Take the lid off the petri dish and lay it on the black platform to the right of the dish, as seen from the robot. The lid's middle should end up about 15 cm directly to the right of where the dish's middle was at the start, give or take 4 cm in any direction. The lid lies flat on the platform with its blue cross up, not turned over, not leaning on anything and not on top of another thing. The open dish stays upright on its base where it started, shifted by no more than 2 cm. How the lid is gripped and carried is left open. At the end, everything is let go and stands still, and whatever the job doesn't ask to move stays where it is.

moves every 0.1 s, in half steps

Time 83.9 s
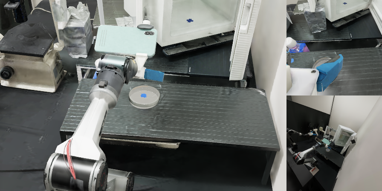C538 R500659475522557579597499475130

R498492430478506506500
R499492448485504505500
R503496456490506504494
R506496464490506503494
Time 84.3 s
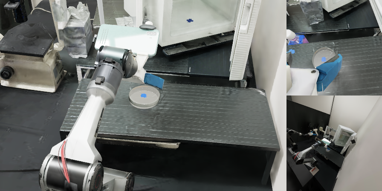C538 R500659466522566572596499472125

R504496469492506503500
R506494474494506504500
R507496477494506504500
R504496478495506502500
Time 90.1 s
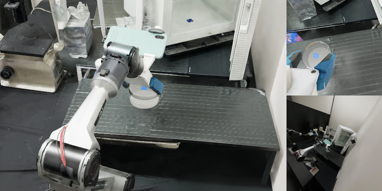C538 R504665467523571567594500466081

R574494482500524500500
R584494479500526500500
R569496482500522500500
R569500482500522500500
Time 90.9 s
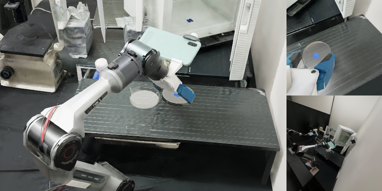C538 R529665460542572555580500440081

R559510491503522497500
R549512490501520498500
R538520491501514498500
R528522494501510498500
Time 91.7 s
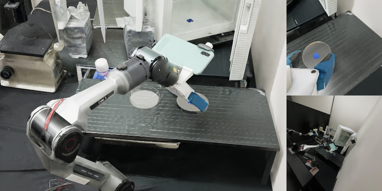C538 R538671458548572549572500430081

R509516499
R506516500
R504512501
R504508501
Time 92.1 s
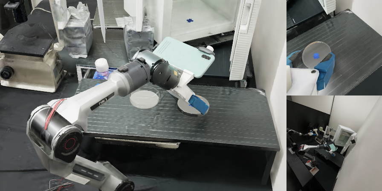C538 R539673458549572549571500430081

R504504501
R504502501
hold
hold
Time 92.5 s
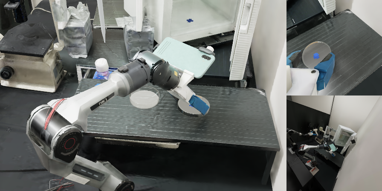C538 R539673458549572549571499430081

hold
hold
hold
hold
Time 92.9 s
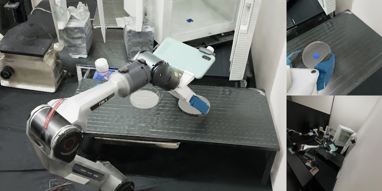C538 R540673458549572549571500430081

hold
R498502499500500500528
R498502499500500500528
R500500500500500500515
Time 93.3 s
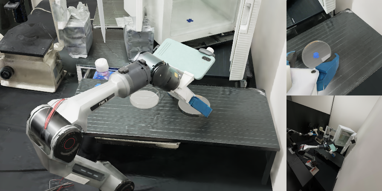C538 R539674458549572549571500430108

R500496500
R500496500
R499496502
hold
R498488499
R499478497
R488458487
R477442478
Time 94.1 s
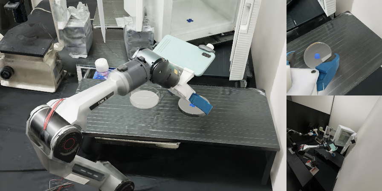C538 R539670458549572550571500430108

R459428458
R447420444
R458446455
R477476471
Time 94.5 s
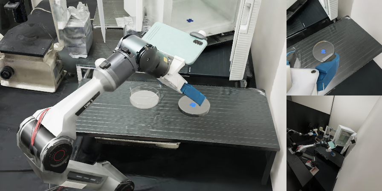C538 R532658452549571551572500431108

R491498486
R497500490
R499500491
R499498493
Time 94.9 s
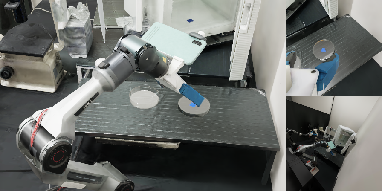C538 R532659451548572550572500430108

R500498494
R500498496
hold
hold
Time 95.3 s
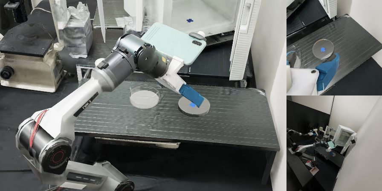C538 R532659451549572550571500430108

hold
hold
hold
hold
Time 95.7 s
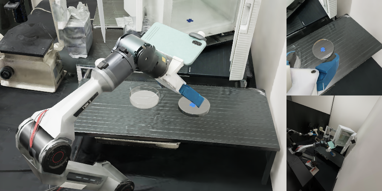C538 R532659451549572550571500430108

hold
hold
hold
hold
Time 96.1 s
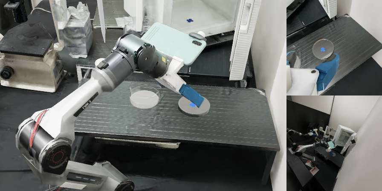C538 R532659451549572550571500430108

hold
hold
hold
hold
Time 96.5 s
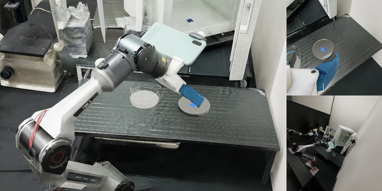C538 R532659451549572550571500430108

done
